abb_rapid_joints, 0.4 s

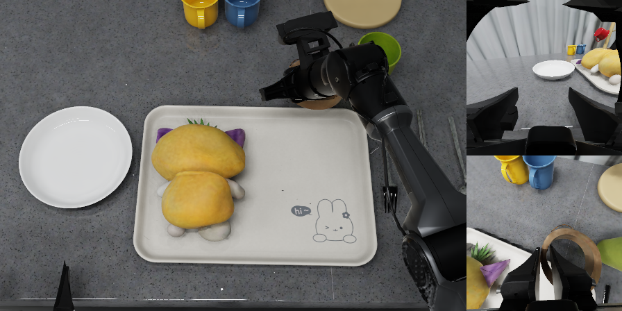R joints 22 116 -107 6 55 0, 492 -110 65, 45 25 -86, 36 -93 -9, 16. L joints -2 -2 4 -4 10 9, 182 291 52, 98 0 -19, -3 -99 -13, 100. Camera 0 4 849, 42 -1 -91, -1 -100 1
T_ROB_R: MoveAbsJ [22.1,115.5,-106.9,5.7,54.8,0.0], vmax, fine, tool0;
T_ROB_R: g_MoveTo 15.8;
T_ROB_L: MoveAbsJ [-2.0,-1.7,3.9,-3.9,10.1,9.1], vmax, fine, tool0;
T_ROB_L: g_MoveTo 99.8;

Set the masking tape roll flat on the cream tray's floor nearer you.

T_ROB_R: MoveAbsJ [22.2,114.5,-106.9,5.7,54.7,0.0], vmax, fine, tool0;
T_ROB_R: g_MoveTo 0.0;
